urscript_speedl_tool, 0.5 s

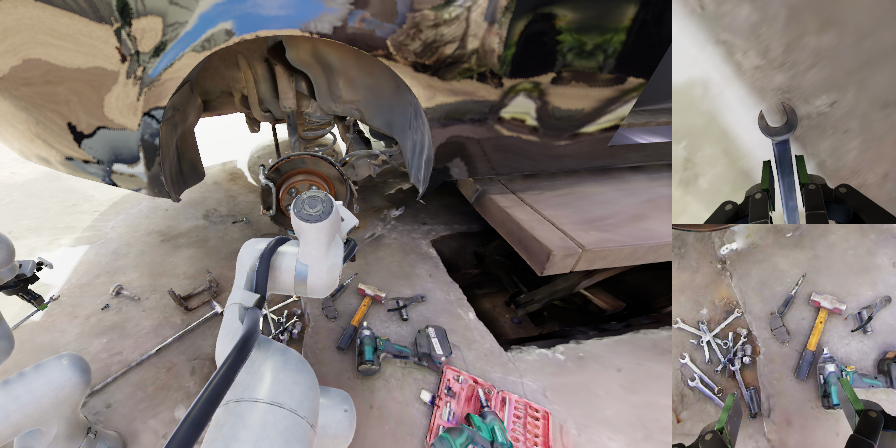R -26 587 591, 3 87 49, 100 -4 -1, 88. L -1111 955 735, 4 100 9, 94 0 -35, 24. Camera 980, 0 61 79, 100 0 0

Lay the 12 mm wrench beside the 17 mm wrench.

speedl(in_tool([0.000, 0.000, 0.000, 0.00, 0.00, 0.00]), a=5) # right
rq_move(0) # right
speedl(in_tool([0.003, 0.001, -0.031, 0.00, 0.00, 0.00]), a=5) # left
rq_move(162) # left
